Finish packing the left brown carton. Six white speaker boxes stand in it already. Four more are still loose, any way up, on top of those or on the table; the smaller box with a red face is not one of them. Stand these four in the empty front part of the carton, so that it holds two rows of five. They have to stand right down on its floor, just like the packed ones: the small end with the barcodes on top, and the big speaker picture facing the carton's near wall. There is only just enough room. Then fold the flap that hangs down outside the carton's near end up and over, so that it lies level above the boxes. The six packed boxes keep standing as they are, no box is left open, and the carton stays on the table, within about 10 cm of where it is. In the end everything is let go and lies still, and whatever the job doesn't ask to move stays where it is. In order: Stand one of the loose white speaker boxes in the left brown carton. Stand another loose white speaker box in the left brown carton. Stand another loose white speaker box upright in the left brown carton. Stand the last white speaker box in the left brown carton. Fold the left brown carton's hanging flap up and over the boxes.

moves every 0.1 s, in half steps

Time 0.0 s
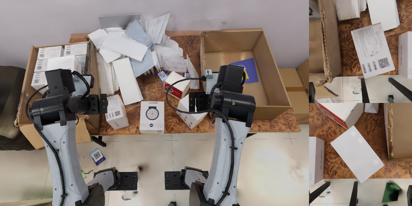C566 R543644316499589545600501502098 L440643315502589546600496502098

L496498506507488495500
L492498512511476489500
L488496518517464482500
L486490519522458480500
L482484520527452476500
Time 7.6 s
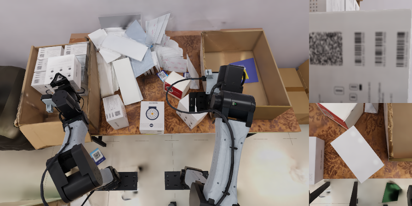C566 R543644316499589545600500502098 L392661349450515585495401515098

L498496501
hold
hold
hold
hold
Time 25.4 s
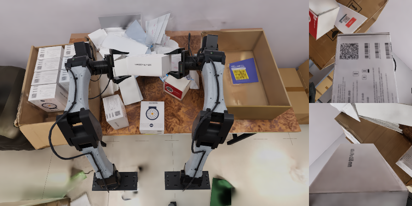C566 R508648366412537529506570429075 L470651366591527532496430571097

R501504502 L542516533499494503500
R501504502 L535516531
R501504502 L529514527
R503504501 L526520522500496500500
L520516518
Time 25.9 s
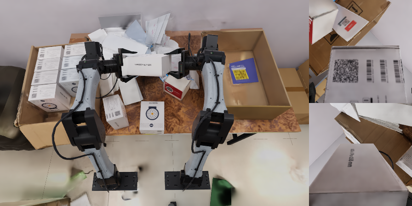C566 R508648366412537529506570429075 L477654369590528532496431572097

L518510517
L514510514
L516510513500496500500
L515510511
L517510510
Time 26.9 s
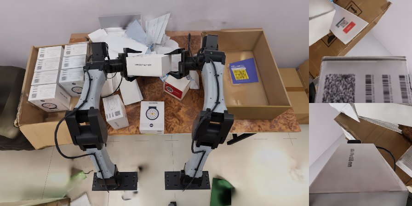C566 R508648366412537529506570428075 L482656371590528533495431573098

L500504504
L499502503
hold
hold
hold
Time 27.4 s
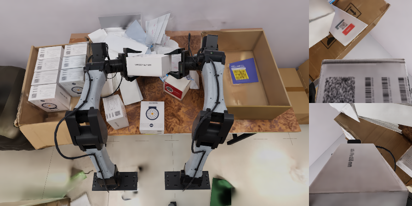C566 R508648366412537529506570428075 L482656372590528534494431572098

hold
L500502500498502501460
L500502500498502501460
L500502500498502501460
L500502500498502501460
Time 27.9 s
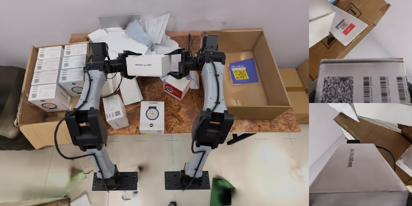C566 R508649365412537529505569428075 L482656371590529534495431572077

L501502502500502500460
L501502502500502500460
L501504502
L501504502
R502502504 L501504502
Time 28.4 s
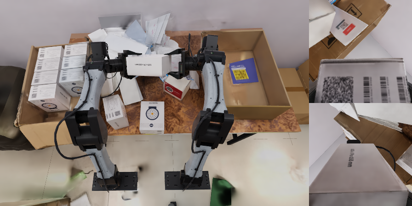C566 R508648365411537529505569428075 L481655371589529534495431572077

R502502504 L503504501
L503506501
L503506501
L503506501
L503504501
hold
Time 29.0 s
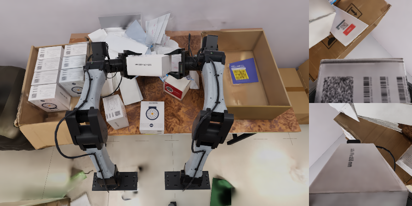C566 R508649366412537529505569427075 L482656372590529534495431573077

hold
hold
hold
R500498500504498498524
R500498500504498498524
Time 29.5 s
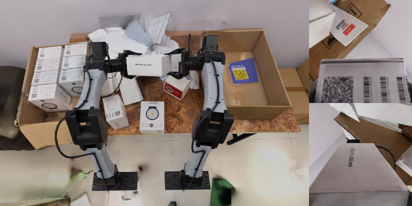C566 R508648366412537529506571429087 L482656372590529533496431572077

R500498500502500499521
R498510496492500501500 L498494496
R498512496490502502500 L498492496
R500512496490502502500 L498492496
R520504490492502501500 L498492496
R539496484492502501500 L498492496
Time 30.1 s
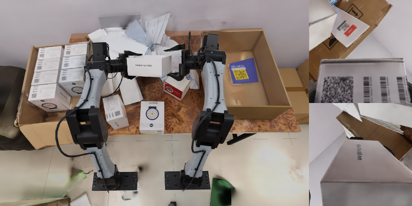C566 R509647366412536530506572431098 L482657372590529533496431572077

R558488474493500499500 L498492496
R574482469496500495500 L498492496
R558496463499496487500 L478484489499490509490
R538512456499494481500 L457476481497480519490
R511530454498490475464 L440466471498472531490
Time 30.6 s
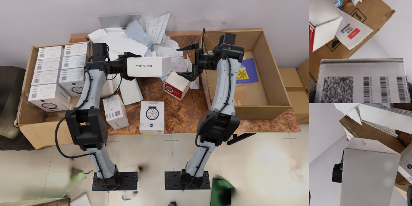C566 R521643362414539532510575434089 L480659371587534535496434575077

R501536461498488468464 L424452462499468539490
R497536462501488465481 L415448457500466543490
R490532461500486463500 L416454453498466546490
R486530460502484462500 L416458453496468547490
R483524459504484462500 L416458453496468549490
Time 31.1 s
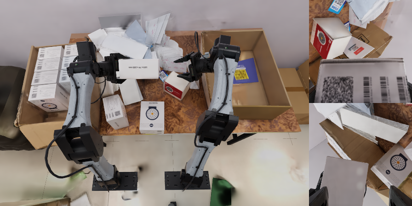C566 R519650359419553526528573437062 L466652362568556548497437577077

R482522457504484462500 L412456450497468551490
R482522457502484462500 L409456447497468551490
R491514467501488471500 L432462461499476539490
R491518469501488471500 L430462462499476539490
R491520467500488470500 L425462460498476542490
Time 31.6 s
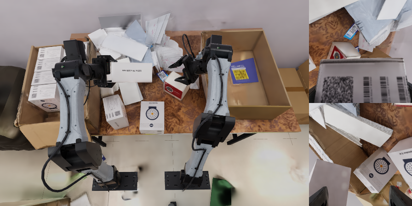C566 R515654355426564521544569443062 L455647354545572553501441581077

R493516468500490474500 L437466468501480534490
R490512470502488473500 L427458461503476538490
R490514470503488471500 L422452457502474540490
R493512473501490476500 L433456465504478535490
R490514472502488473500 L425452464503476540490
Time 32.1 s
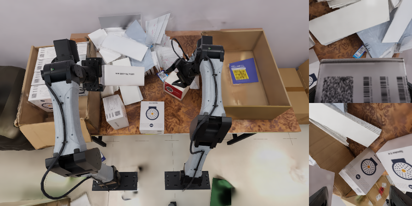C566 R511657352433572516556564447062 L444643347524581554502444583077

R491514473503486471500 L418454458500474543490
R496512474502490473500 L430460466502478536490
R493512473502488473500 L420456464502474540490
R495514472503486471500 L413454458500472543490
R498510475505490474500 L426456468503476538490
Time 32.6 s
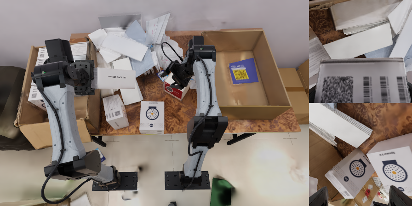C566 R508661349440580511568557453062 L434639340503585552502448585077

R494512474504488472500 L417454463502474540490
R496512474505486470500 L410452459499470546490
R500508478505490474500 L423456467501476539490
R497510477504488472500 L414454464500472543490
R499512477505486470500 L406454461498470546490
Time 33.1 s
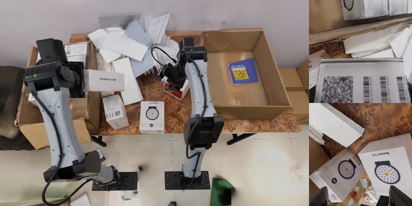C566 R504664347449586508577550460062 L424635335482586548500451587077

R494516474506484467500 L394450457495464552490
R494518474507482465500 L384446455493462557490
R498518475507482465500 L380454456490460558490
R502516478509484464500 L381462458484460556490
R510508483507490471500 L406470472489468546490
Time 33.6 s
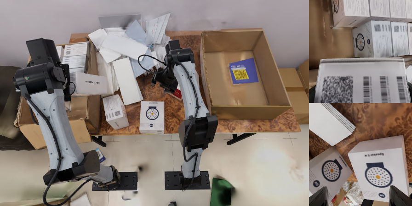C566 R499669344462592505588538472062 L409630328455581538496456590077

R511506485508490473500 L410474477485470543490
R514502488508490473500 L414478481484472541490
R511504485506490474500 L413478482484472541490
R511500485506492478500 L426480483487476536490
R514500486505494481500 L433476484490478534490
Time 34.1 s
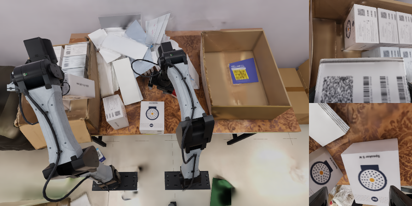C566 R498671343470595505593530479062 L400630325441577526492462592077

R516500487505496481500 L438476487490480532490
R514498488506496482500 L439478488490482532490
R514496486504496483500 L438480491489482531490
R514494488505496485500 L440480492491482530490
R514494488505496485500 L442480491491482530490
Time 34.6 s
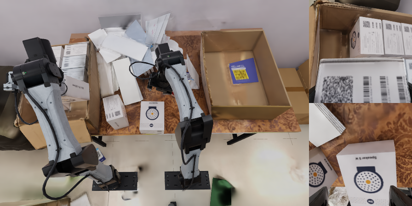C566 R498673343475597506595526482062 L396630323436574520490466594077

R514494488504496483500 L443478493491482532490
R514494488503496486500 L448478494493484529490
R514492488504498488500 L454478493494486526490
R515492489502500488500 L458482493495486524490
R515492489502500488500 L461482495494488522490
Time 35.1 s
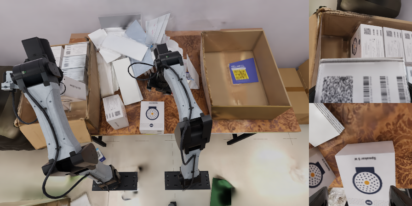C566 R497673342477597506596524484062 L393630323433572518489467594077

R514490488502500490500 L464484496494488522490
R511490491503500492500 L464484496494488522490
R509492490 L467484494495488519490
R506498493 L473484492496490517490
R504504494 L481484491497492514490
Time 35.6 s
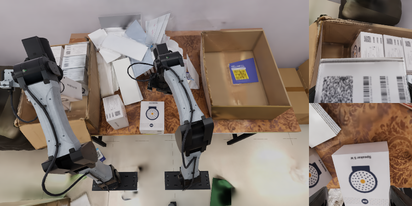C566 R499671341480598509597521485062 L390629324428568514488468594077

R501506497 L489484489498494512490
R499504498 L495490493499496507490
L500494494
L501496497
hold
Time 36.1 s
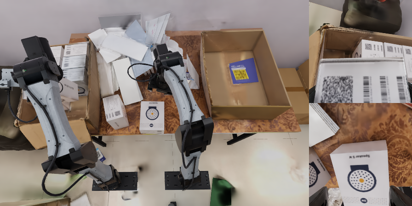C566 R499672341481598508597520484062 L388628323425565512487468594077

hold
L504500500
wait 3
R492528516500496494500 L501520513
R483552531500490485500 L499542529
R476570540501486480500 L495558541
R475586545500484478500 L496566543500500500490
R480582547502486478500 L496564543501500502490
R482578546502486480500 L495568541499500503490
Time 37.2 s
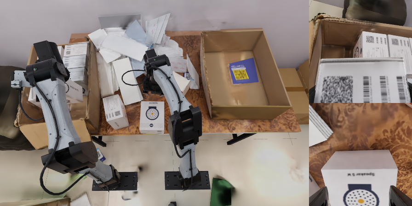C566 R494686345492600502599509493062 L388639328426567509487473595077

R488556540502490484500 L496548532
R489560535504492488500 L494554533501498502490
R490566534507494491500 L492564534499498503490
R490570532508496492500 L494572533
R495574513504498494500 L496584536494498500490
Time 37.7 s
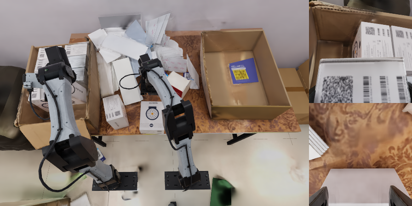C566 R491698349498600503600502498062 L387650332426567508487475596077

R498570501 L495586539496498500490
R498552496 L494572533
R497524488507502501500 L495578530496498502490
R497500482508502503500 L496578528496498502490
R500488474507502501500 L497570525496498502490
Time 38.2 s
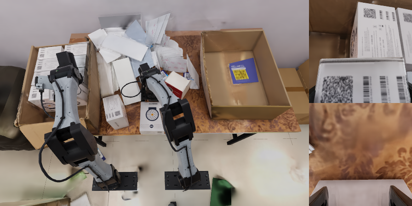C566 R491708345499600502600501499062 L386665338427568505487479597077

R499486466 L498568522496500500490
R499488466 L497560519496498500490
R501490465 L498552516
R502492469 L499548513496498502490
R505494470497504499500 L502540506
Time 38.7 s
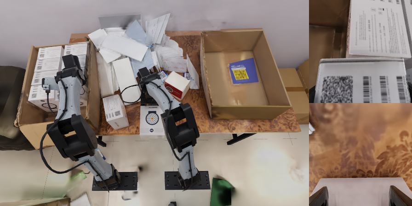C566 R491707339499600504600501500062 L386674342427568504487480597077

R505496470496504500500 L503532501494500500490
R505496470495504498500 L502528499494500500490
R504498468493504499500 L502526499494500500490
R506498467493504499500 L503528497494500500490
R507498465493504499500 L503530497492500501490
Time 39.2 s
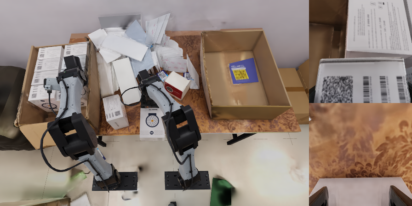C566 R492707336499600504600501499062 L386676342427568504487480597077

R507496469493504499500 L503528497492500501490
R503496475493502499500 L503524497494500500490
R501496482496502500500 L503520497494500500490
R502496484496504500500 L503518497494500500490
R502496484496504500500 L502518495494500500490
